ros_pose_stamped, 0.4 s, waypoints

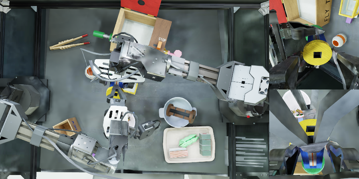R 51 64 226, -25 21 -95, 17 97 17, 51. L 15 59 267, 77 2 -63, -63 18 -76, 55. Camera -8 -1 910, 6 0 -100, 1 -100 0
right_pose: {position: {x: 0.0514, y: 0.0642, z: 0.2263}, orientation: {x: -0.072, y: -0.984, z: -0.095, w: 0.135}}
right_gripper: {position: 0.0513}
left_pose: {position: {x: 0.0151, y: 0.0586, z: 0.2670}, orientation: {x: -0.583, y: 0.691, z: -0.268, w: 0.334}}
left_gripper: {position: 0.0555}

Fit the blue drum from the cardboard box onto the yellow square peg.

right_pose: {position: {x: 0.0510, y: 0.0620, z: 0.2251}, orientation: {x: -0.073, y: -0.984, z: -0.091, w: 0.134}}
right_gripper: {position: 0.0198}
left_pose: {position: {x: 0.0151, y: 0.0592, z: 0.2669}, orientation: {x: -0.583, y: 0.691, z: -0.267, w: 0.334}}
left_gripper: {position: 0.0397}
